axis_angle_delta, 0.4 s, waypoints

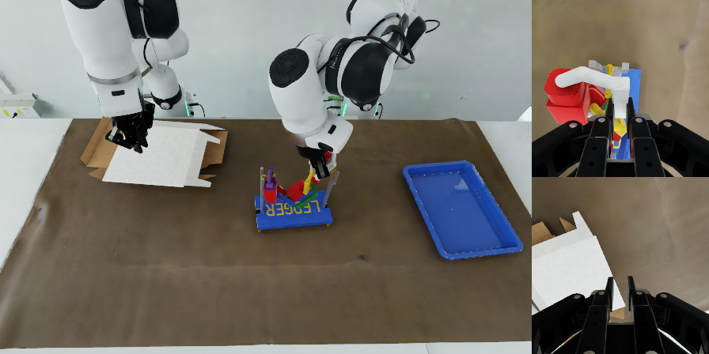R 551 -316 315, 1 -6 -100, 90 -43 4, 18. L 575 118 243, -7 32 -94, 99 16 -2, 14. Camera 1041 -46 876, -58 3 -82, 2 100 2

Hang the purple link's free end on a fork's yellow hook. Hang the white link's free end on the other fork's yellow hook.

right position: -0.8 1.4 0.7; rotation: 0.98 0.10 0.19 3.5; gripper: 1.8
left position: 1.1 -0.5 -1.4; rotation: 0.14 -0.06 -0.99 2.9; gripper: 0.0
